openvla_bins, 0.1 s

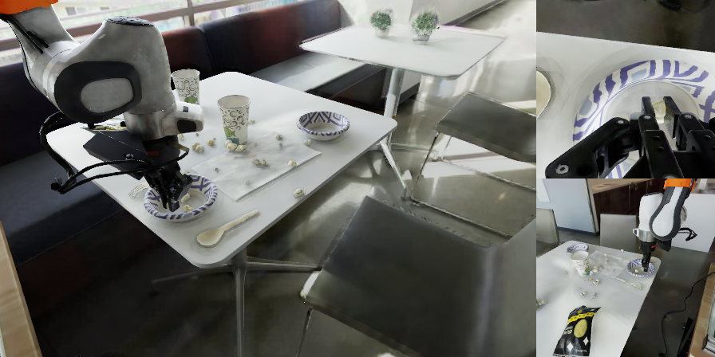R -197 50 703, 1 81 59, -81 -34 48, 16. Camera 473, -2 -82 -58

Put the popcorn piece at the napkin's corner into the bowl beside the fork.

128 128 127 127 128 128 83
